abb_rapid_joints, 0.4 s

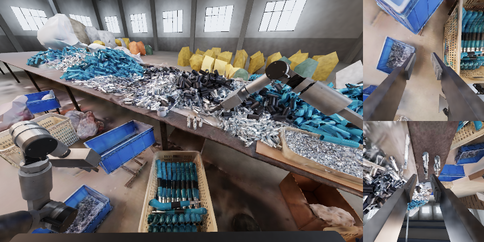R joints 5 64 20 -67 -84 -70 -14, 708 -179 124, 38 57 -73, -82 57 2, 23. L joints -121 -83 108 -135 -19 145 -32, 474 394 -54, 28 0 -96, 0 -100 0, 27. Torso joints 156. Base. Camera 137 0 441, 83 -1 -56, -1 -100 1
T_ROB_R: MoveAbsJ [4.8,64.2,20.1,-66.9,-83.7,-70.2,-13.5], vmax, fine, tool0;
T_ROB_R: g_MoveTo 23.2;
T_ROB_L: MoveAbsJ [-121.3,-83.4,108.4,-134.8,-19.2,145.4,-32.1], vmax, fine, tool0;
T_ROB_L: g_MoveTo 27.5;
Set_torso [156.4];
Set_base [0.0,0.0,0.0];

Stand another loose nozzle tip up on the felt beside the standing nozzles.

T_ROB_R: MoveAbsJ [16.7,80.7,19.7,-38.0,-86.4,-92.1,-19.6], vmax, fine, tool0;
T_ROB_R: g_MoveTo 23.9;
T_ROB_L: g_MoveTo 27.6;
